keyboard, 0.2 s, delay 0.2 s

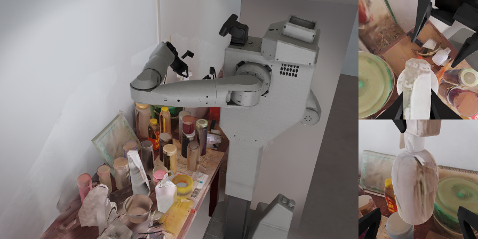R 115 1012 1804, -97 22 6, 5 -2 100, 89. L 34 932 1798, 48 84 27, 48 1 -88, 24. Camera 1373, 0 56 83, 100 0 0

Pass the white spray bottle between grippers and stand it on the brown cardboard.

R> x1 L> x16
